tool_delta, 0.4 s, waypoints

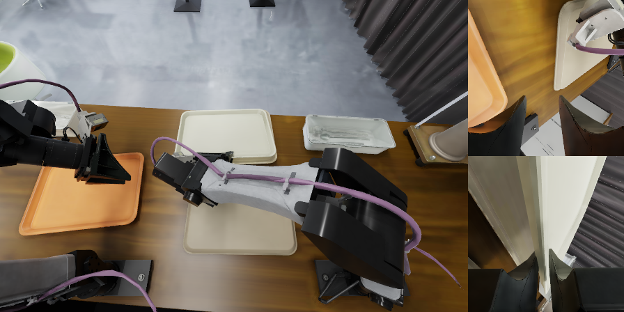R -14 499 259, 16 60 78, -2 -79 61, 10. L -275 438 166, 69 71 16, 72 -70 0, 35. Camera 552, 0 89 46, 100 0 0

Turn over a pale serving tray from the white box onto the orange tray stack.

R498501500499499500490 L501500500500500500501
